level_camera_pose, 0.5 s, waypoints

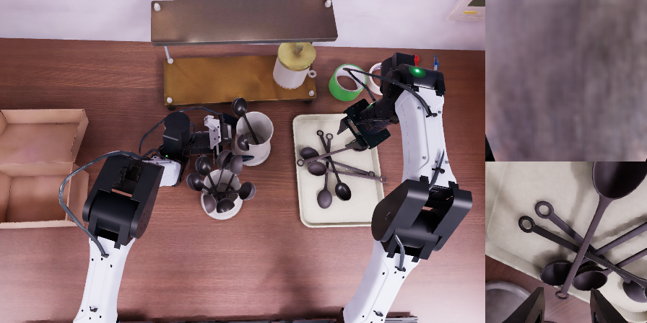R 289 764 296, -26 96 -4, 55 11 -83, 33. L 56 815 301, 99 6 9, 9 0 -100, 84. Camera 864, 5 96 29, 100 -5 0
R572691324474596496555511417033 L514704325599506509509500400084

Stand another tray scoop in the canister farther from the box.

R579693324483598494537501407032 L514704325599506509509500400070
